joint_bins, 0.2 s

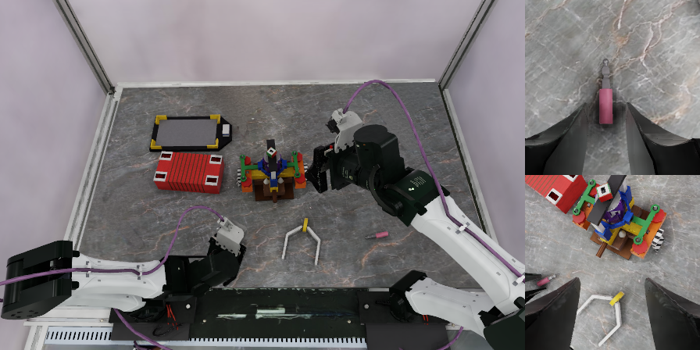R joints 35 62 57 -27 -5 11, 258 -97 247, 66 56 -50, 54 -82 -21, 59. L joints -76 60 9 5 -35 -30, 135 108 22, 70 -42 -58, -52 -86 -1, 32. Camera -172 6 956, 50 3 -86, 1 -100 -3

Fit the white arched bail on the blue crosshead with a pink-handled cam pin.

128 128 128 128 128 128 180 128 128 128 128 128 128 0
